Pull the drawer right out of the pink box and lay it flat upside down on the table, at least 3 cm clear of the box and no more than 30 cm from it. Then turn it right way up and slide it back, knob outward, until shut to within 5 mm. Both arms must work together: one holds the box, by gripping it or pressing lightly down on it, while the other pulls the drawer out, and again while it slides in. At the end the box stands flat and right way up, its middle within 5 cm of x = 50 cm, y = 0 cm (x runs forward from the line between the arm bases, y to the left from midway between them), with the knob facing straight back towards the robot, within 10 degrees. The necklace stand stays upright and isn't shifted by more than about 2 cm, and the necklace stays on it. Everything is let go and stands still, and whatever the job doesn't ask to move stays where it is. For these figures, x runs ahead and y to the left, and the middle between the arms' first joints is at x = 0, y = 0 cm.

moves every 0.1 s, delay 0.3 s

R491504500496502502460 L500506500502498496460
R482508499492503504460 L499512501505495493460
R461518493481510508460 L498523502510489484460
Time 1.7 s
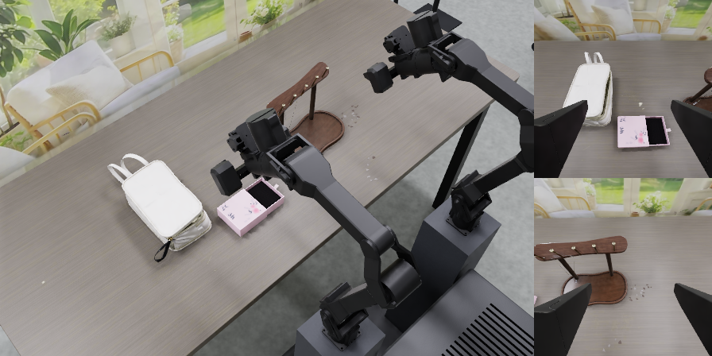C553 R568738510453565560577497563085 L483736436449561560577501564087

R445526486473515512479 L497530503515484477465
R442530475468520513500 L498533503517481473486
R447530468468521512500 L498531502516481473494
R453529459469522509500 L497528502515481473506
R459529454469524507500 L497528502515481473500
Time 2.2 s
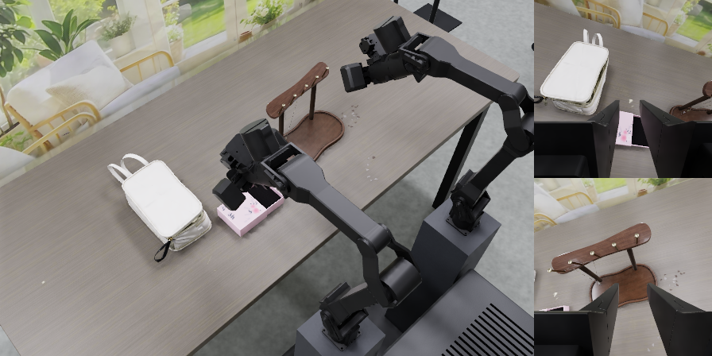C553 R551746506453575547585524547029 L483747437453564561561473575014

R464530449470525504500 L498527502515481473500
R467531447470527502500 L498528502514480472500
R469535447471528498500 L498529502513480472500
R471538448472528495500 L498530502512480472500
R470546458474527489500 L497533502512479473500
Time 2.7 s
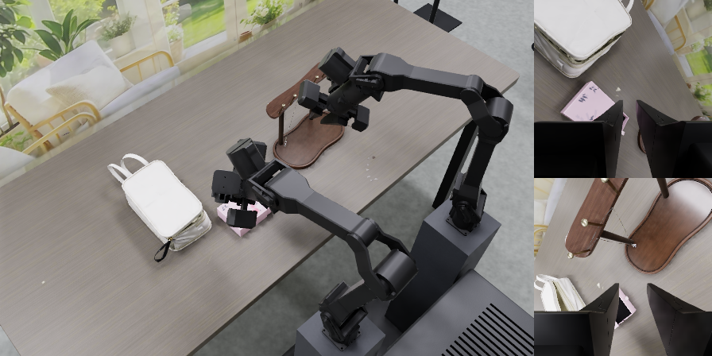C553 R529762484457588522588546489028 L483762437463568563511435575013

R469552468475526485500 L497536503512479473500
R472550489481520484500 L497539503510481475500
R475546504486514484500 L498538503508483478500
R482531512493507488500 L498529502505488485500
R489519510496503493500 L499520501504492491500
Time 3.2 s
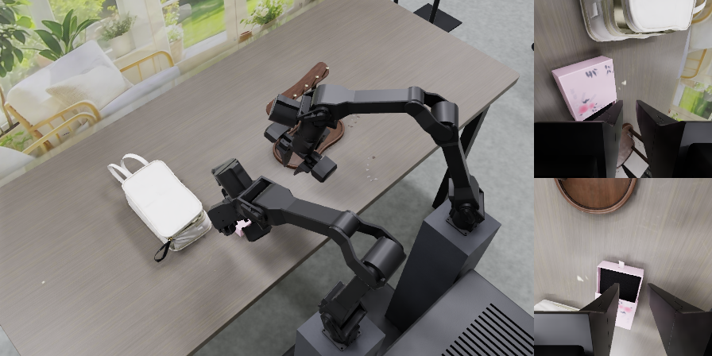C553 R514785463477597495574514435028 L483779439472570565453431554013

R495507504499500497500 L499509500502497496500
R498502501 L500503500
R500499501
hold
hold
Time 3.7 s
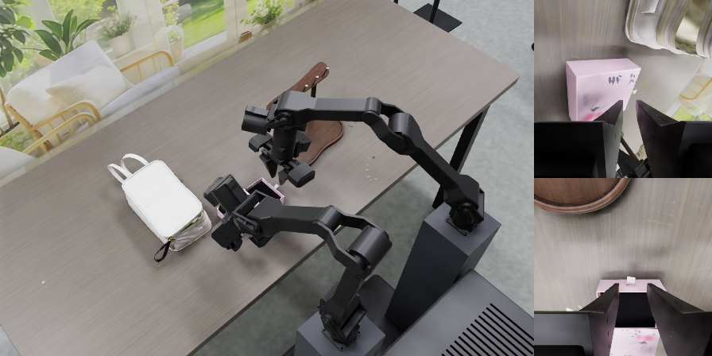C553 R508797467492599487568496427028 L483790439476571566432439540013

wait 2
R500508500
R499516500
R500519500
R499518500
R502513497499502500500
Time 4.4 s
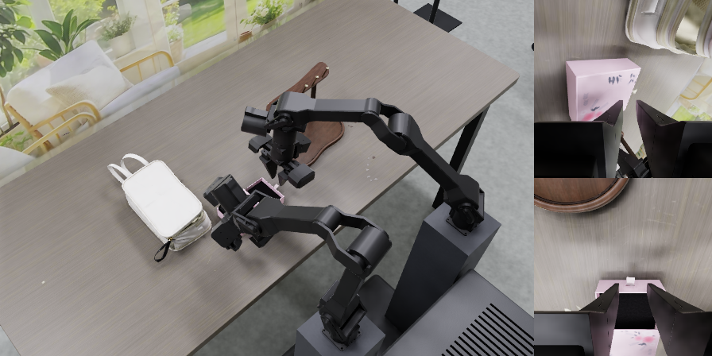C553 R508799467492599487568496427028 L483790439476571566432439541013

R505508494499504500500
R509504488499508500500
R511501484499511501500
R509501485496511506500
R506500487493510510500
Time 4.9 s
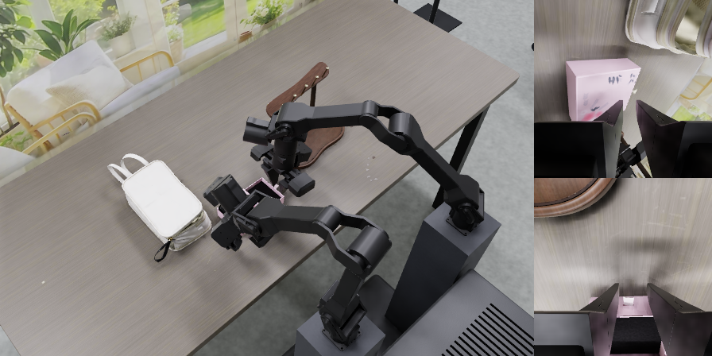C553 R510806465492599487566496425028 L483790439476571566432439541013

R504500489492509512500
R503499489492509512500
R502500490494509511500
R502499490495508510500
R502499492497506507500
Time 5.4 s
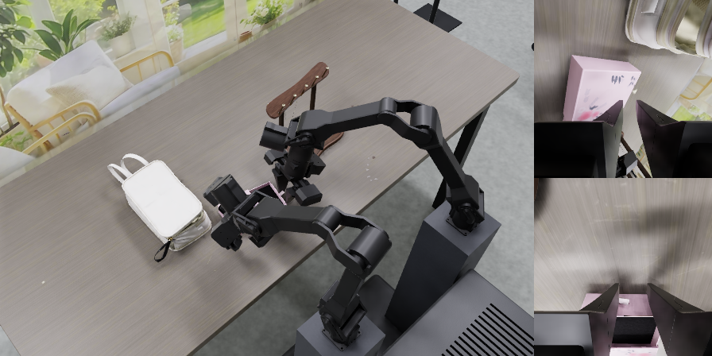C553 R513806459476595481552496414028 L483790439476571566432439541013

R502499494498505503500
R501500497
hold
hold
hold
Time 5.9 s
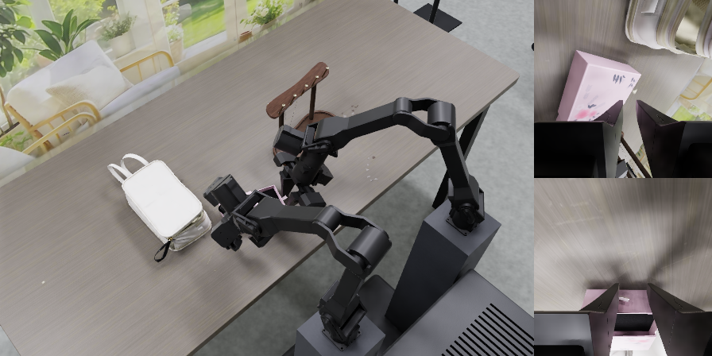C553 R514805455463590479542496409028 L483790439476571566432439541013

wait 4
R500499503 L499506501
R498499507500500501500 L499512501
R498499507 L499514502
R498500505 L500513502500500501500
R497499501 L499510501
R498500500 L500507501
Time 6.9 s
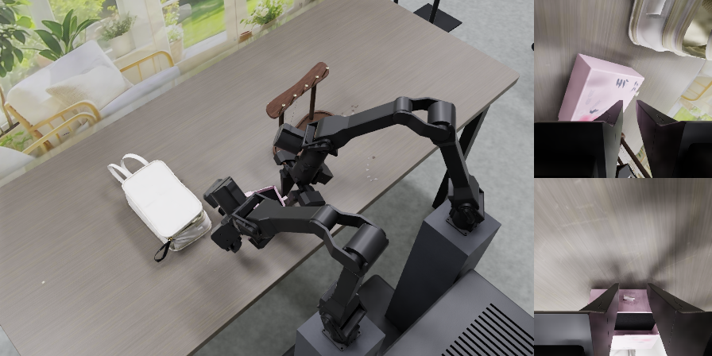C553 R514805457462590479541496409028 L483792440476571566432439541013

R498500499 L500506501
L500505501
L499503500
hold
hold
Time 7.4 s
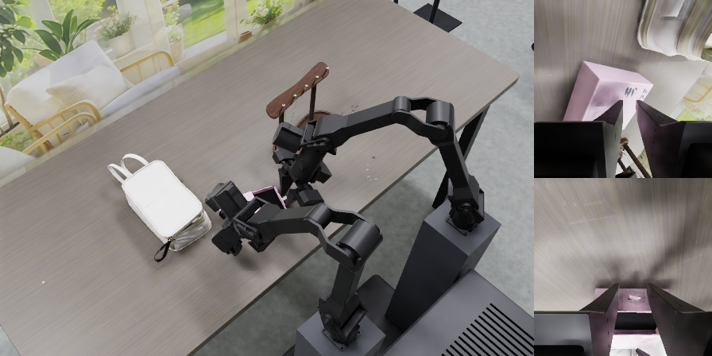C553 R513805457462590479541497409028 L483797440475571566433438541013

hold
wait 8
R500500500500500500472
R500500499500500500472
R500500500500500500487
R500500500500500500493
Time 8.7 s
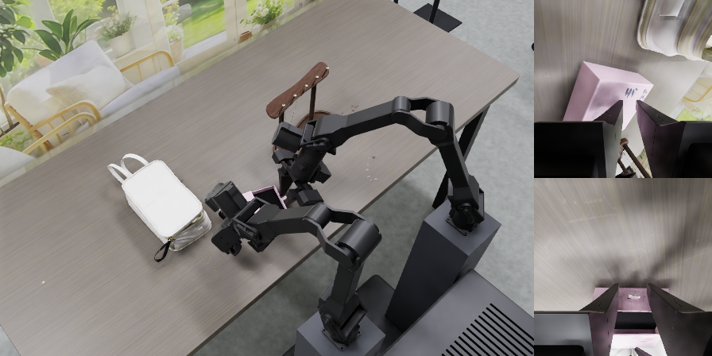C553 R513805457462590479541497409021 L483797441475570566433438541013

R503500502500499500493
R506500504500499499493
R513499508500498498493
R518499511501497498493
R526493514505492501492
R531488515509488504493
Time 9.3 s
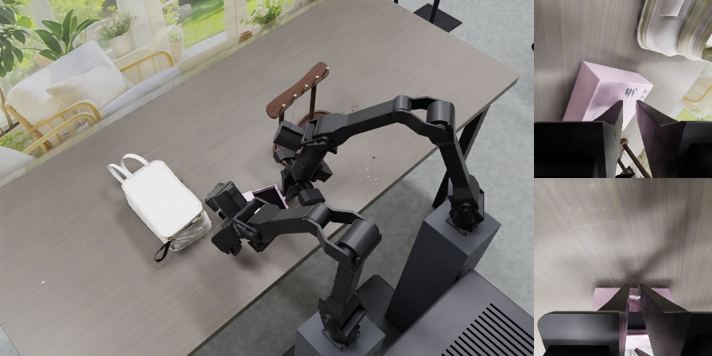C553 R514805458463590479542496409008 L483797441475570566433438541013

R532482512515481509493
R531478510519476513493
R527478507521473513493
R525479507522474512493
R523481506524475512493
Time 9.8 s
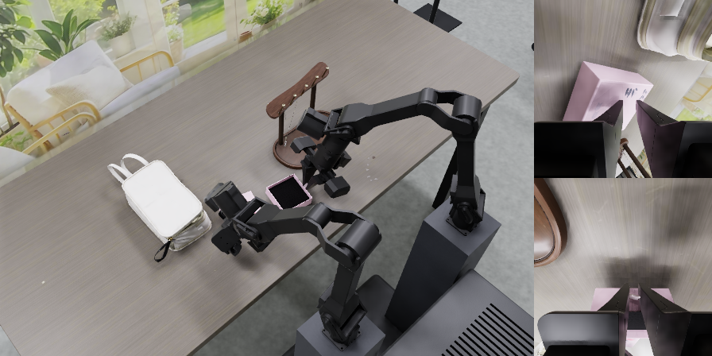C553 R528799464460590484560513421008 L483797441475570566433438541013

R522481505525476511493
R520482505526477509493
R518483505526477509493
R518485505528478508493
R518486504529479507493
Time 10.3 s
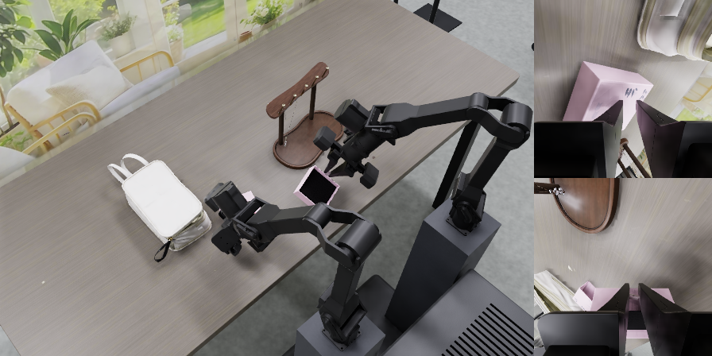C553 R540789467446584498580550467008 L483797441475570566433438541013

R518487503530480505493
R518487504530481505493
R518488504531483504493
R518490504532484503493
R519493504533485502493
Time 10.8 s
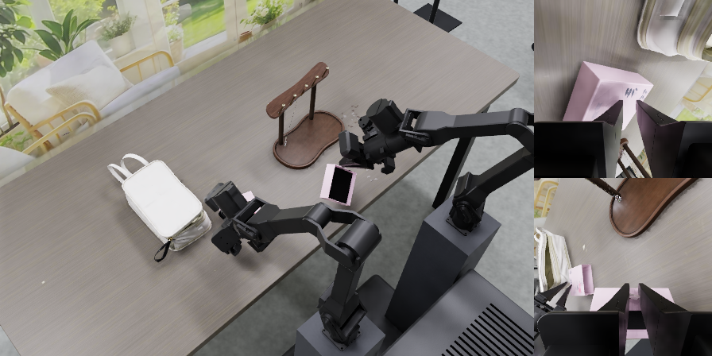C553 R549781469434574514574562525008 L483797441475570566433438541013

R521495504533486501493
R523498505534488500493
R525501505535490500493
R524506504529493500493
R523509504524496500493
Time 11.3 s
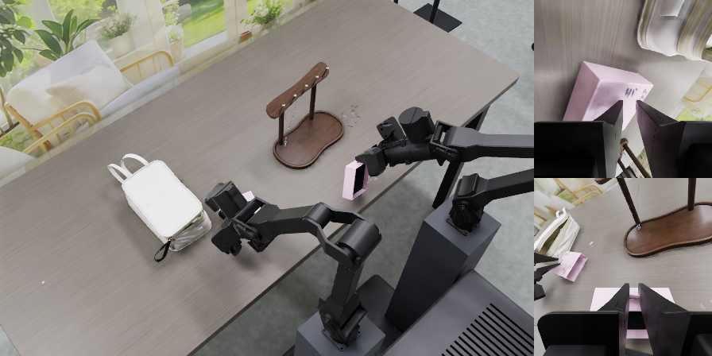C553 R559777471424557532558536573008 L483797441475570566433438541013

R517508504516498500493
R512508503510499499493
R506507502504500500493
R502509500
R500506500
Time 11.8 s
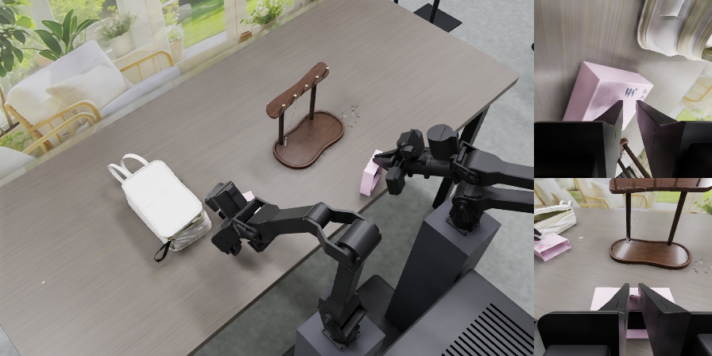C553 R569781473421541546551501586008 L483797441475570566433438541013

R500503500
hold
hold
R500500500500500500521
R500501500500500500521
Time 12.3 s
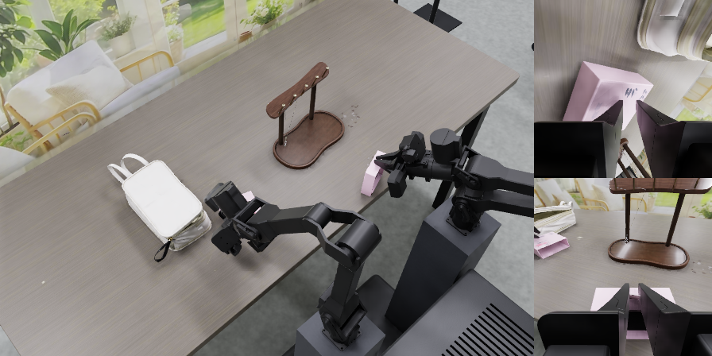C553 R570782473420539546550500586008 L483797441475570566433438541013

R500500500497500495519
R500499500495500491500
R500497500489500480500
R501499500483500470500
R501499499481500465500
R502502499481500465500
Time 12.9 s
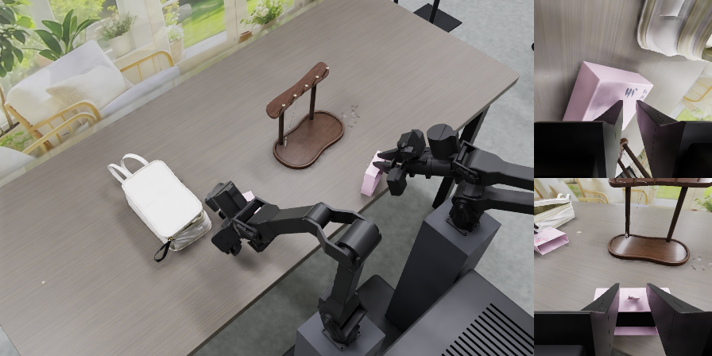C553 R570782473425549544550500586027 L483797441475570566433438541013

R502503499481500464500
R502500499481500465500
R503500499481500465500
R503501499481500465500
R502500499483500468500
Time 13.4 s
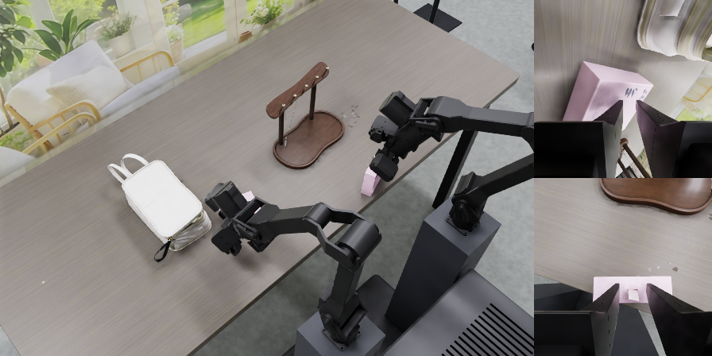C553 R571784473471594519550498587027 L483797441475570566433438541013

R501499499485499472500
R501499499490499481500
R501500499494500488500
R500500500497500495500
hold
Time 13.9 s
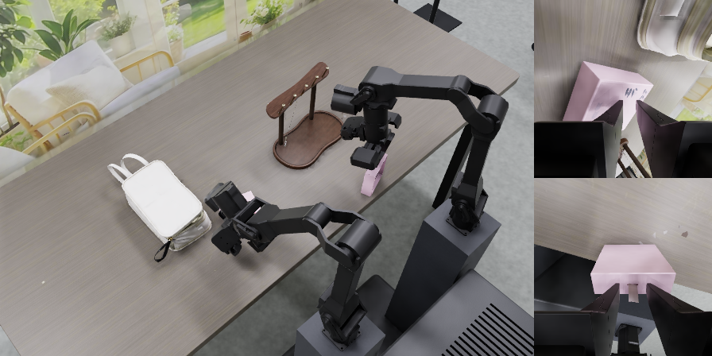C553 R572785472524597490548497588027 L483797441475570566433438541013

hold
hold
hold
R499500500500500500473
R500500500500500500473
R500500500500500500487
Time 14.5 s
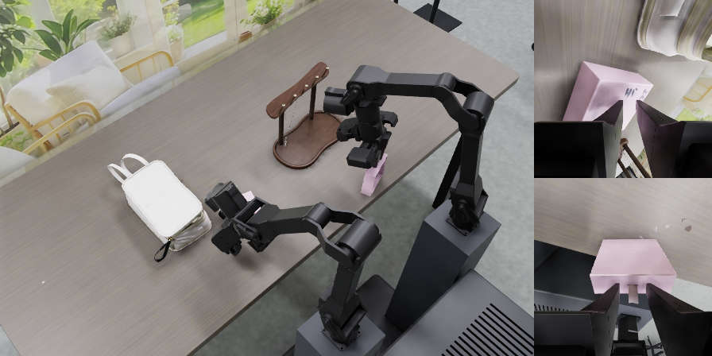C553 R572785472531594487548497588027 L483797441475570566433438541013

R500500500500500500493
R498496499502499504493
R495491498504499507493
R485490493509496517493
R477492490513494524493
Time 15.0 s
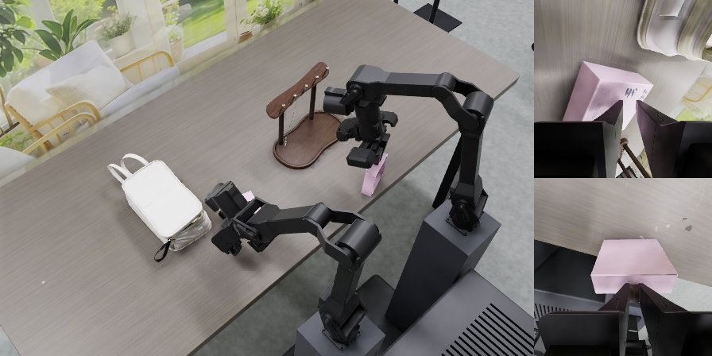C553 R572784472531594486548497588008 L483797441475570566433438541013

R473498490514494529493
R474502492513494529493
R474506493512494529493
R474508493512494530493
R473512494512495530493
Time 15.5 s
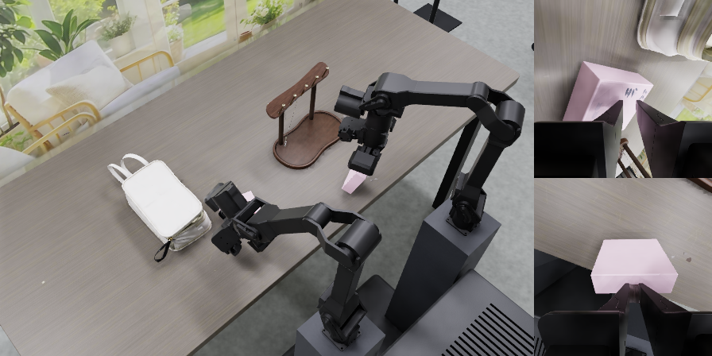C553 R563781468496600505542497591008 L483797441475570566433438541013

R474514495511495530493
R474516495510495530493
R474518494510495531493
R472521493509494531493
R472523493509494531493
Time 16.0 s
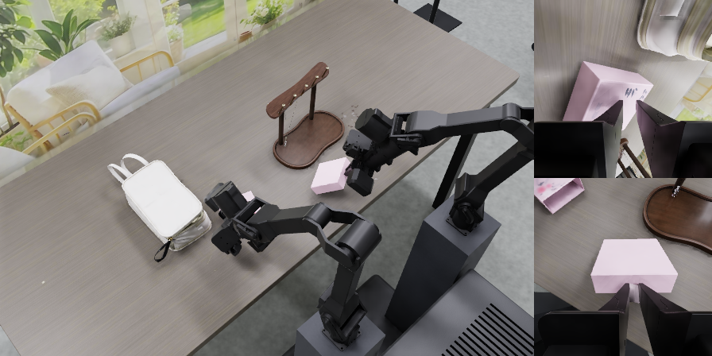C553 R550787465447582521534498594008 L483797441475570566433438541013

R475522493507494526493
R478519493505495522493
R485514495503496514493
R491509496502497508493
R495509498501499503493
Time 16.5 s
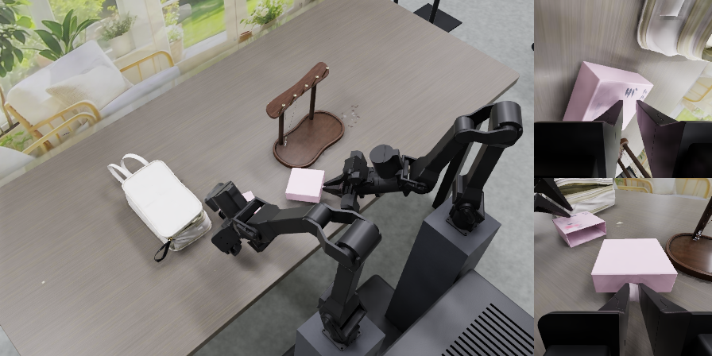C553 R536798462413543523525499597008 L483797441475570566433438541013

R498508500
R500504500
hold
hold
hold
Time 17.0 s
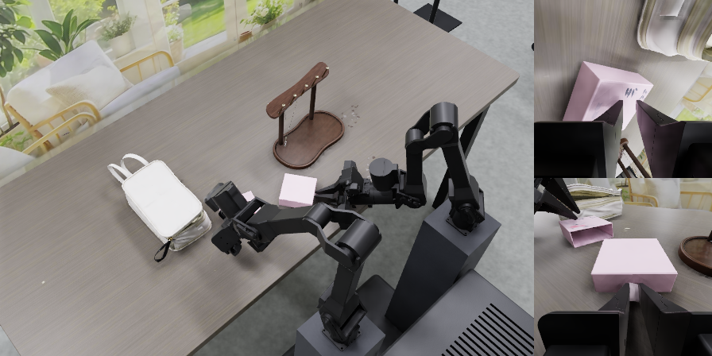C553 R533804460408533521522500598008 L483797441475570566433438541013

R499500500500500500521
R499500500500500500521
R502500500500500500520
R504499500
R504500500
hold
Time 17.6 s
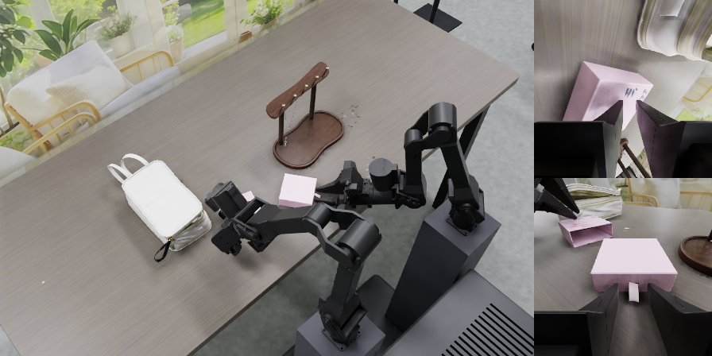C553 R533804460408533521522500597030 L483797441475570566433438541013

hold
hold
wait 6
R500500500500500500471
R499499499500500500471
R500500500500500500486
